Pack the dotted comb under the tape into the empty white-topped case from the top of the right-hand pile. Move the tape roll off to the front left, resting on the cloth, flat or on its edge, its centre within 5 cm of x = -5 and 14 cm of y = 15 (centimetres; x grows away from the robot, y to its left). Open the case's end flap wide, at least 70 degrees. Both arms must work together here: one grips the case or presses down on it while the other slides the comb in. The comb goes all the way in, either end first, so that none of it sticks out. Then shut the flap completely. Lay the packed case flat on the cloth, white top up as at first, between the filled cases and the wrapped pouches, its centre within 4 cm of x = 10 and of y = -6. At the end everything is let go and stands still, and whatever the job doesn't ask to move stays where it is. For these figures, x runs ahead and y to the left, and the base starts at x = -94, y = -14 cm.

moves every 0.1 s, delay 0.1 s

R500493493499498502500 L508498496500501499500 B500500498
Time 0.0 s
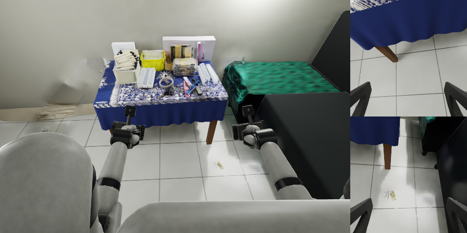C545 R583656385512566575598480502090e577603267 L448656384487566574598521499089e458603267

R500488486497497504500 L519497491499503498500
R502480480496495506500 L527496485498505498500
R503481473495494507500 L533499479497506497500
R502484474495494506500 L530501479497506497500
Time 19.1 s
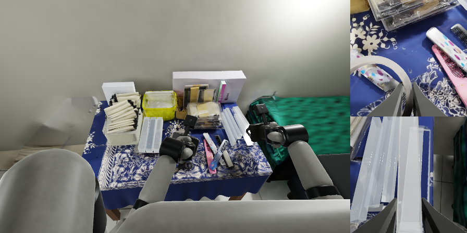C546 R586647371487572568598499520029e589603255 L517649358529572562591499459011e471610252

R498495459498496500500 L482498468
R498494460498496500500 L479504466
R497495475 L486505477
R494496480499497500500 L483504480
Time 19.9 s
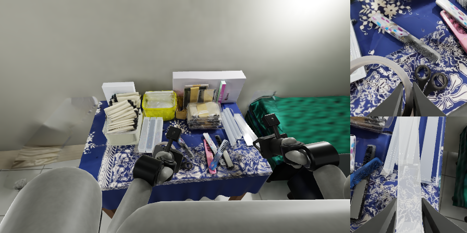C546 R581642348478574563594499534029e596601236 L498649339529575559590499457011e456608235

R476498490500486500500e520486496 L467506488496507503500
R472498492500486500500e520485501 L468506490496507503500
R471499493500486500500 L467509490496506503500e465483499
R468499494500486501500 L467509491496506503500e466481500
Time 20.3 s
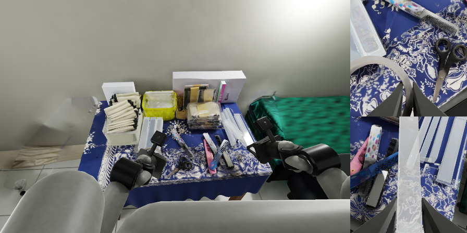C546 R571642345468574559588499548029e601597235 L485651336530579553587500451011e446603232

R467498495500485500500 L468511494497507503500
R464497496500483500500 L470516494496507502500
R474496498501487500500 L480514493497505501500
R476496498501488499500e515485516 L491514496
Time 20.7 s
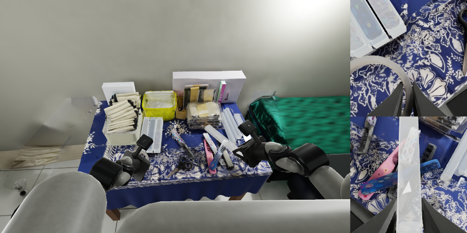C546 R558642343456574550576501565029e606593239 L472655334530582548583503445011e437598232

R469498496501485499500e516483521 L500517497
R476498498501488499500 L499515498e496497504
R479498500501488499500 L502510499e495497505
R470499497501485499500 L501508501
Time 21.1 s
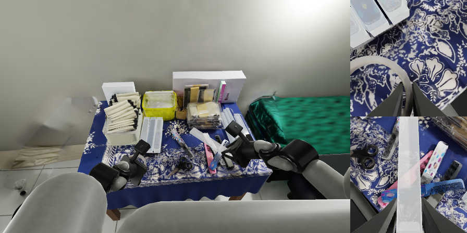C546 R547641341448574542563500577029e610589246 L472661333531582547583501444011e436597232

R474498496500487500500 L501505502
R477497499501488499500e504489522 L501502501500500500519
R472498499501486499500e502489526 L501499502501500500519
R475497498501488500500 L501499502500500500514
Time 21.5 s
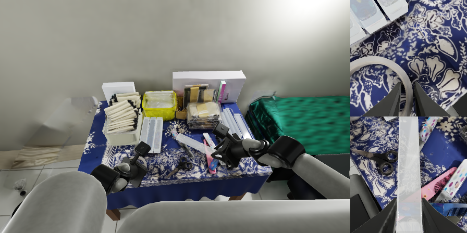C546 R534642338440574530546502589029e610586253 L472662333531582547582501443028e435597233

R477496502502488499500
R468497499502485500500
R470495497501488502500 Le494496503
R473495501501488501500e493497521 L500491498e491493501
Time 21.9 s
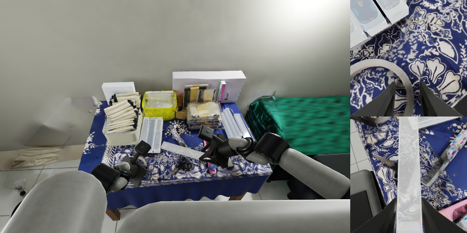C546 R524641336436574520530501595029e608585261 L472662334531582547583501444029e434596233

R469497499501485500500e490496525 L499480497
R472495498501488501500 L499482498
R472494501502488501500 L496486495499501500500
R467498497501485500500 L495485493498502500500
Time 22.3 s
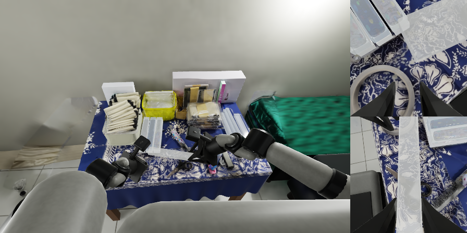C546 R514641336434574509513500599029e605585268 L472655334532581548582501443029e431593234

R473497496500489501500 L496487496e487488502
R482494501501493501500 L499491496499509498505e479479506
R488497501501494500500 L495489498501516498505
R490499499501496500500 L494486500502519498506
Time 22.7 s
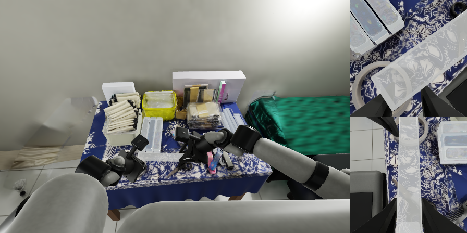C546 R506640335433574500500500600030e601585273 L470649334540580544573501431034e425586235

R493497499 L496488498501519497505
R497500498 L499488497500520496506
R498500498 L498486498501520496505e482472512
R498500498 L497486499501519496506
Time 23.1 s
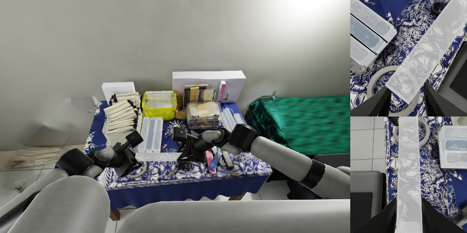C546 R505640335433574500500499600030e600585274 L469644334553578534555499416040e418578238

R498500498 L496486499501519497505
L495487499501519497506
L495484502502519497505
L496489503501511499500
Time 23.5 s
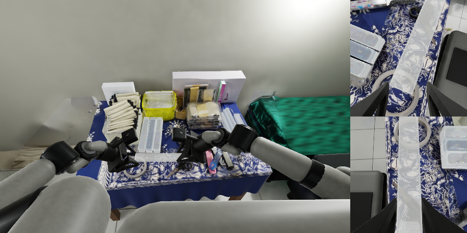C546 R505640334433574500499499600030e600585274 L467639333564574519530498405047e414571241

L496491503502510499505
L498492499501512498500
L496493499500511499500
L498492502501507499500
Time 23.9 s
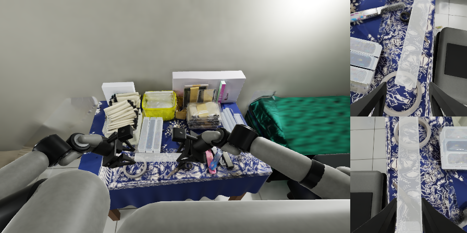C546 R504640334433574500499499600030e600585274 L466636334567573511517499401051e413568245

L498493501501507499500
L498494500501509499500
L498491502502510498500
L498490503502509498500
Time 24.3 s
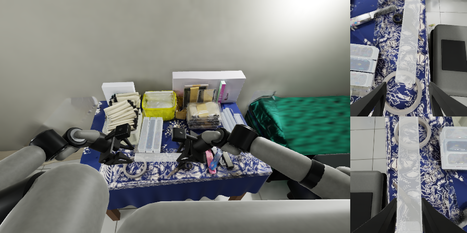C546 R504640334433574500499499600030e600585274 L465634333569572504506500400051e413567247

L500494502501505499500
L501497501
L502498500
L502499499
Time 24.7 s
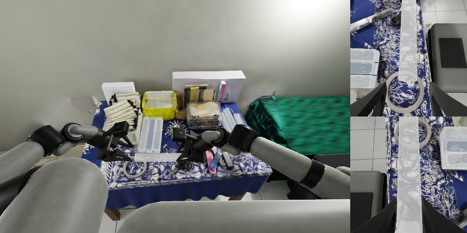C546 R504640334433574500499499600030e600585274 L464633334569572502502501400051e413568248

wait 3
L508503500
L515507500
L520509501
L518508503
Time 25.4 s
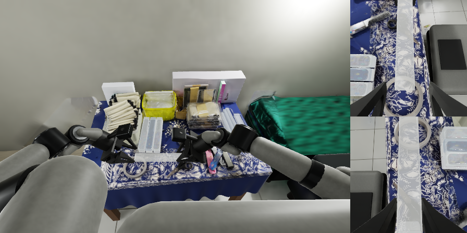C546 R504640334433574500499499600030e600585274 L470635333570571499499500400051e414570249

L511505504
L508505504
L507507503
L508507502
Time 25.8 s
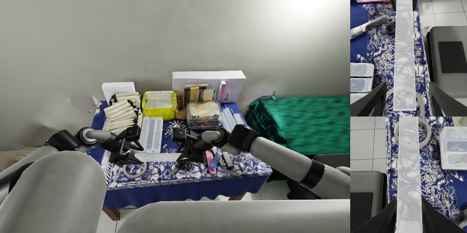C546 R504640334433574500499499600030e600585274 L474638333570571500499501400051e416573249

L505506503
L504505504
L503506503
L502508503
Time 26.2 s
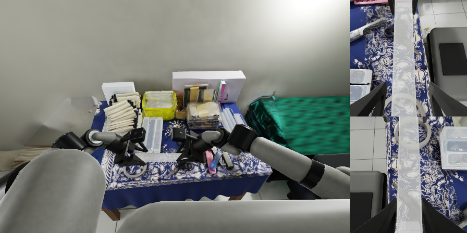C546 R504640334433574500499499600030e600585274 L477639333571571500498501400051e417576250

L501508503
L499505503500498500460
L498502503500498501460
L498501502500498501463
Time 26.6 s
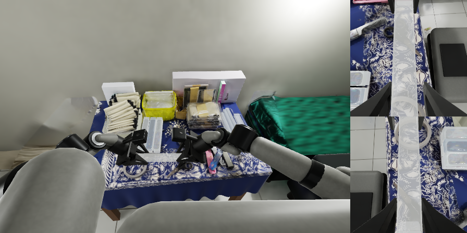C546 R504640333433574499498500600030e600585274 L478641333571571500499501400029e418577250

R500500502 L498501501500499501472
R500500502 L498501501500499501472
L498501502500499501472
L499501501
L498501501
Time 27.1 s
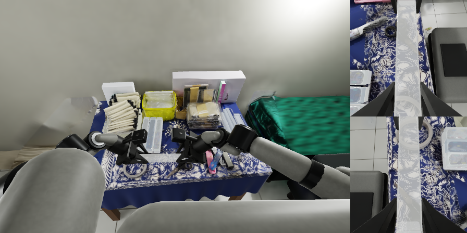C546 R504640334433574499499500600030e600585274 L478641334571571501500501400029e418577250

L498501500
hold
R500499500500500500516
R500499500500500500516
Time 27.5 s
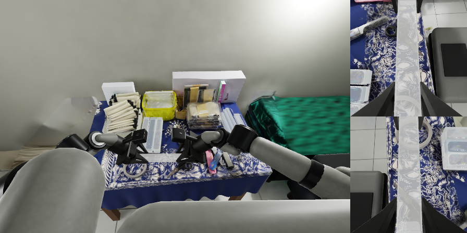C546 R504640334433574500499500600033e600585274 L478641334570571501500501400029e418577250

R500499500500500500512
hold
hold
hold
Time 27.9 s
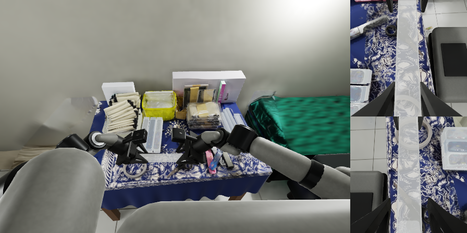C546 R503639334431572500498498600045e600586272 L477642334570571501500501400029e419577250

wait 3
R500500500500500508500 L492503500500500497490
R500500500500500516500 L484507500500500494490
R504505499498501518500 L478510500500500492490
R506512493496501516500 L481508498500501491490
R503506494498500510500 L490503499500501493490
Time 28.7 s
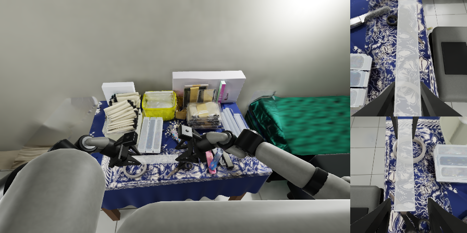C546 R504639335416555501500498600045e600589268 L467646334575566501502500400029e419579249

R501505495498499507494 L493502500501501494490
R499504497499499508494 L493500501502501493490
R501505500499500508488 L489503501501500494490
R498504496498500507488 L493499502501501495490
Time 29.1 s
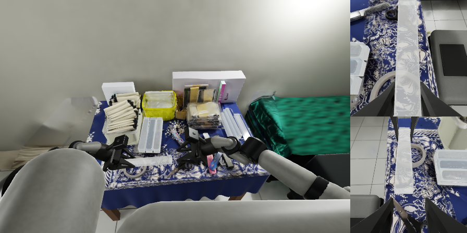C546 R504640335412547500499498600035e600591266 L464649333579562501502499400029e421581249

R498503496498500506488 L496498502502502496490
R499502498499500506488 L497497502502502496490
R499503498499500506488 L497498502502501496490
R498503498499499506490 L496498502502501496490
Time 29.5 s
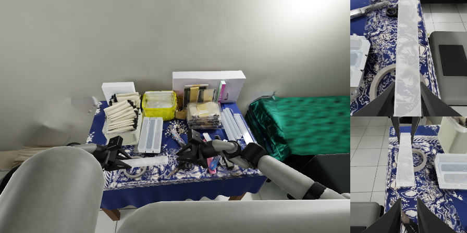C546 R504641335409541500500498600013e598594264 L461650333581559501502499400029e422583250

R498502498499499507493 L496498502502501496490
R499501499499500505495 L498497502502501497490
R499501498 L501496502
R499500498 L503495502
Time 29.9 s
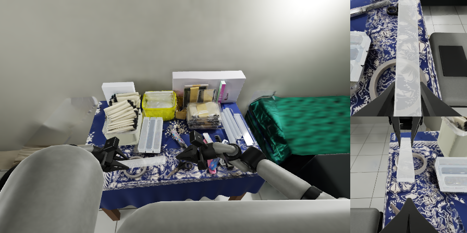C546 R503642335406535500499499600000e596595263 L459650333582557501502499400029e423584251

L502495502
L502496502
L502496501
L502497501
L501498500
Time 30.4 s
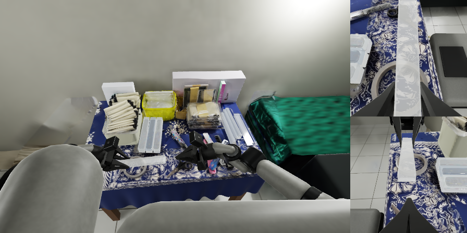C546 R503642334406535500499499600000e596595263 L459650333583556501501500400029e423584251

hold
hold
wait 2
R492505500
R484511500
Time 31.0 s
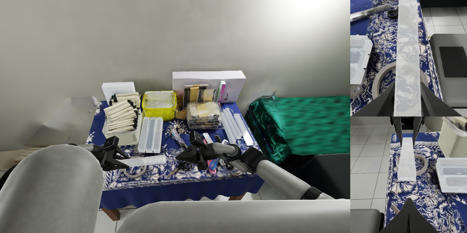C546 R503642335406534500500500600000e595596263 L459649333583556501501500400029e423584251

R477514499501500501500
R473514497
R475513498
R478511499
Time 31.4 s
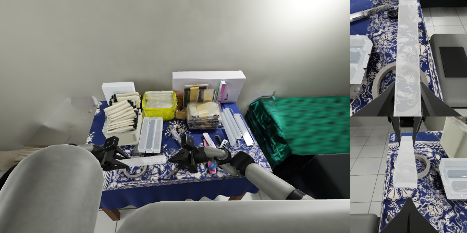C546 R494648334406533500499500600000e589600264 L459649333583556501501500400029e423584251

R487503500
R494498499
R498496500
R498494499
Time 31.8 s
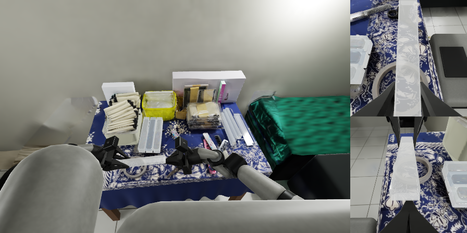C546 R491648335405533500500499600000e586601265 L459649333583556501501501400029e423584251

R501495498
R504495498
R506494498
R507493499
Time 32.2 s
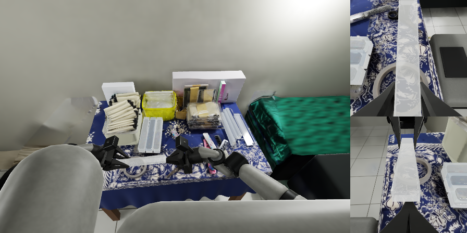C546 R492647334406533500500499600000e587600264 L460649333583556501501501400029e423584251

R507493500
R506493500
R506491500
R506490500
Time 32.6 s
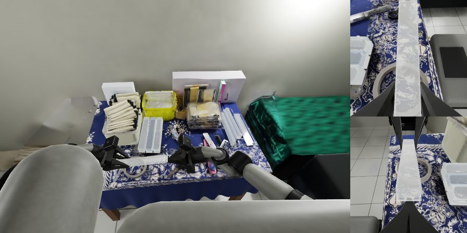C546 R494645334406533500499500600000e590599264 L460649333583556501501501400029e423584251

R503488501
R501487501
R498488500
R495488500
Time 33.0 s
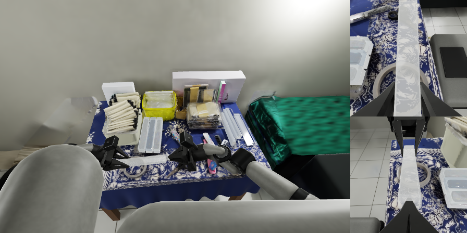C546 R494640334405533499499500600000e592598263 L460649333583556501501501400029e423584251

R502492501
R507494500
R509495500
R508497501
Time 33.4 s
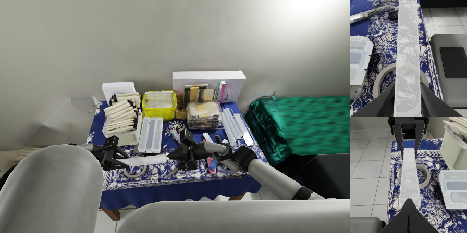C546 R496638334406533500500500600000e593597263 L460649333583555501501501400029e423584251

R508499500
R508499499
R509499500
R510499500
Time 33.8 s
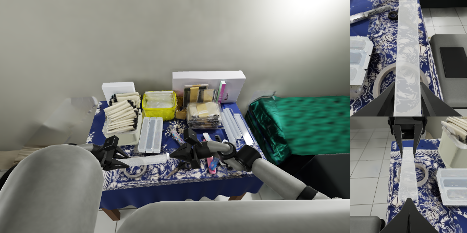C546 R498638334406533500500500600000e595596263 L460649333583555501501501400029e423584251

R507499499
R503499499
hold
hold
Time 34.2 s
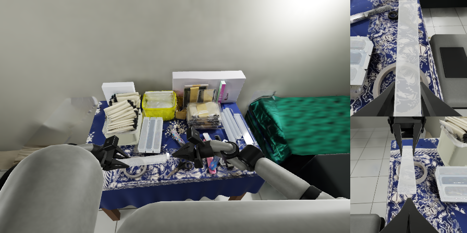C546 R500637334406533500500499600000e596595263 L460649333583555501501501400029e423584251

hold
hold
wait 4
R510501501
R521502502
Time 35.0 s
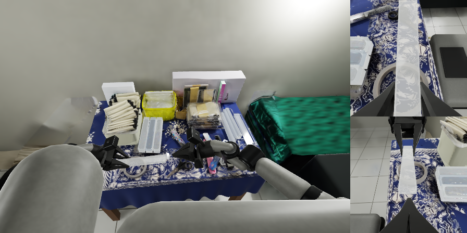C546 R501637334406533500499499600000e597595262 L460649333583555501501501400029e423584251

R522505505499504499506
R517508506498508497506
R510508506496513495509
R508508508496516494508
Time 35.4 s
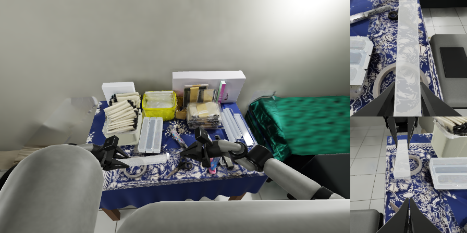C546 R508639337407537508509501600005e600593260 L460649333583555501501501400029e423584251

R507508509496517494508
R507510509496517493505
R506511510496517493507
R505510511496517494505
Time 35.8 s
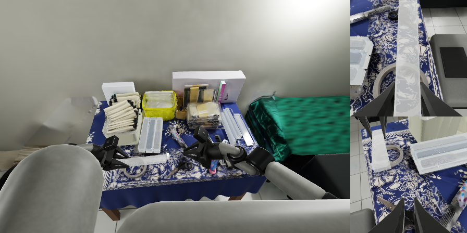C546 R511642341416547528534504594014e600594257 L460649333583555501501501400029e423584251

R504510509495517494508
R501508509496517494506
R500507510497517495508
R501508510496517495505
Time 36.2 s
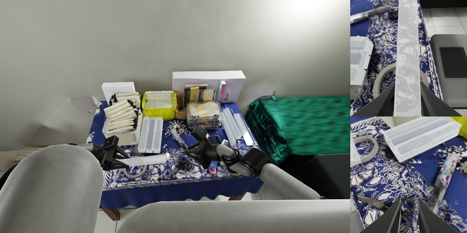C546 R514646346430556544556504583023e597597256 L460649333583555501501501400029e423584251

R502508510496517494508
R501506510497516494506
R498502506498510497500
R498503505498509498505
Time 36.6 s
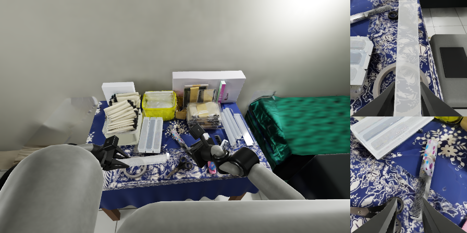C546 R515649349445563554572504570030e590602255 L460649333583555501501501400029e423584251

R502506507498510496505
R501505507498510496500
R501504504499507497500
R500505503499507498505
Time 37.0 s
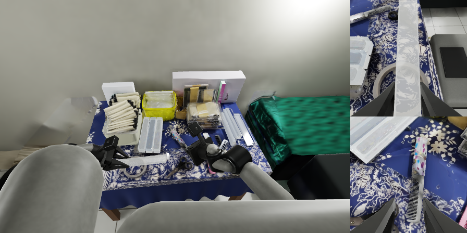C546 R516650352454566559580502560034e584604255 L460649333583555501501501400029e423584251

R502507504498508497505
R502507505497509496500
R502504506498508496500e477509496
R501501504500504498500e483507495
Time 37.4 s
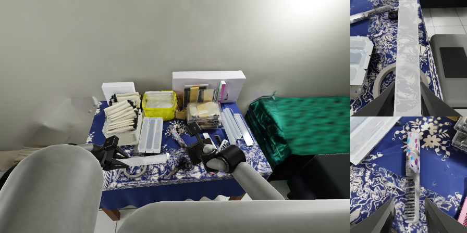C546 R517652353464570561586499552038e579607255 L460649333583555501501501400029e423584251

hold
hold
R502500502
R501500502
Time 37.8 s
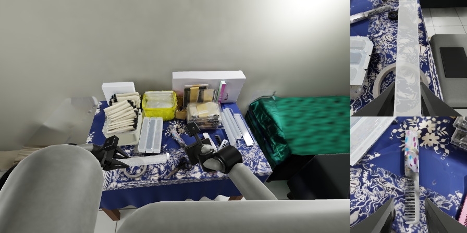C546 R517653353464571561586500551038e576608254 L460649333583555501501501400029e423584251

hold
hold
hold
R498507505
R497513508500501500500
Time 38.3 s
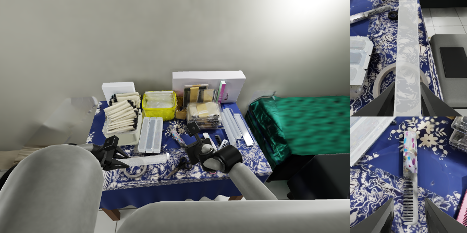C546 R516653353464570561586500551038e576608254 L460649333583555501501501400029e423584251

R497513507
R497507508
R497505509e489502502
R498506507e489503501
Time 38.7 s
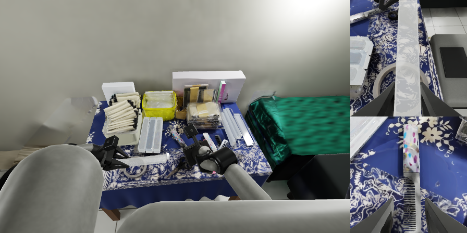C546 R516659356465571561586499550038e573609255 L460649333583555501501501400029e423584251

R497505506
R497506501
R498505501
R498504503
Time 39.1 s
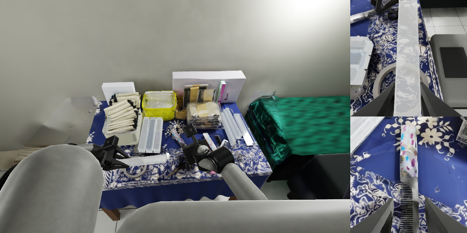C546 R515660357465571562587499550038e571609256 L460649333583555501501501400029e423584251

R499507503
R499504503
R500501502500501500494
R500500500500500500494 B500500500
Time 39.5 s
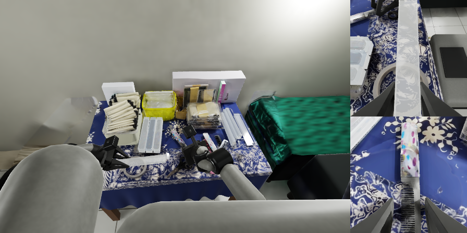C546 R514662357465571561587500550036e570609256 L460649333583555501501501400029e423584251

R500500500500500500488
R500499500500500500488
R500499501500500500488
R500500500500500500488
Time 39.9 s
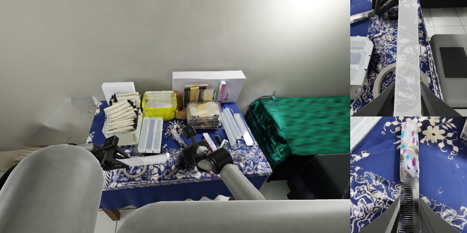C546 R514662357465571561587500550022e570609256 L460649333583555501501501400029e423584251

R500500500500500500494
R501500500500500500494
R501500500500500500494
R500500500500500500504
